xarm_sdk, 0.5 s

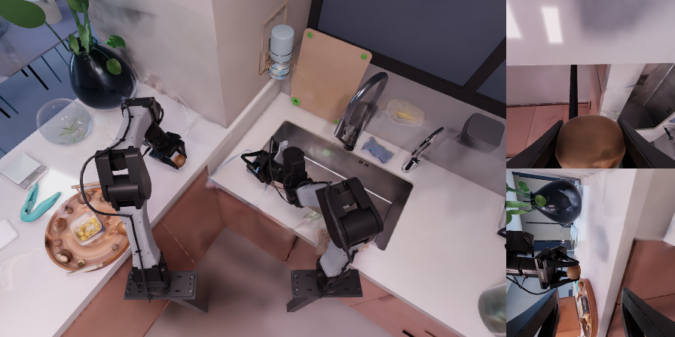R 364 -13 132, 51 82 -27, -5 -28 -96, 54. L 380 220 108, -14 -37 -92, 85 -51 8, 46. Camera -135 -20 968, 49 -1 -87, -1 -100 1
right.set_servo_cartesian([363.8, -13.5, 132.0, -105.5, -5.7, -30.5])
right.set_gripper_position(471)
left.set_servo_cartesian([380.3, 219.8, 108.0, 175.2, 22.8, 57.1])
left.set_gripper_position(395)

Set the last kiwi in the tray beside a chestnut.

right.set_servo_cartesian([341.5, -45.3, 109.6, -115.9, -3.3, -28.4])
right.set_gripper_position(473)
left.set_servo_cartesian([318.7, 291.1, 114.6, 176.4, 17.8, 47.9])
left.set_gripper_position(4)
